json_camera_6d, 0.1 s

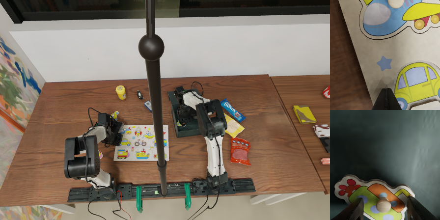R 108 69 1137, 0 57 82, 18 81 -56, 39. L -264 173 1066, 15 32 93, 96 18 -22, 0. Camera 997, 0 -57 -82
{"right": {"position": [0.108, 0.069, 1.137], "rotation": [0.984, -0.148, 0.103, 0.181, 0.808, -0.560], "gripper": 0.039}, "left": {"position": [-0.264, 0.173, 1.066], "rotation": [0.237, -0.930, 0.281, 0.960, 0.179, -0.216], "gripper": 0.000}}

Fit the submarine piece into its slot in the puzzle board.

{"right": {"position": [0.107, 0.066, 1.136], "rotation": [0.983, -0.145, 0.109, 0.181, 0.810, -0.557], "gripper": 0.000}, "left": {"position": [-0.264, 0.184, 1.066], "rotation": [0.237, -0.919, 0.315, 0.960, 0.171, -0.222], "gripper": 0.000}}
